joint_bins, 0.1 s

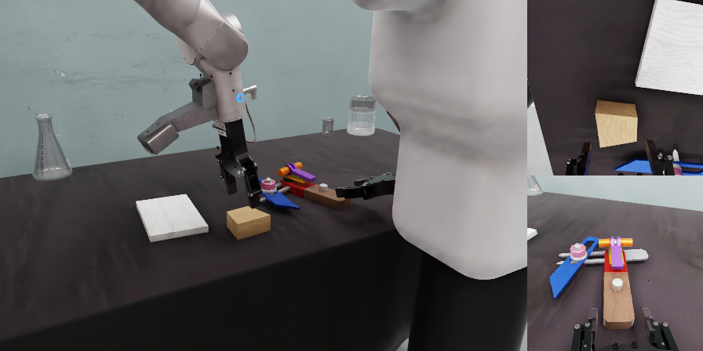R joints 15 50 -88 -123 34 -4 -64, 330 -77 46, 90 28 -34, 30 -96 0, 54. L joints -106 43 128 -109 121 -46 30, 348 145 65, 2 -17 -99, 99 11 0, 67. Camera -321 454 366, 83 -44 -34, -46 -89 0

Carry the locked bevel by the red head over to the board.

141 155 135 117 146 130 160 193 138 127 112 129 97 110 97 194
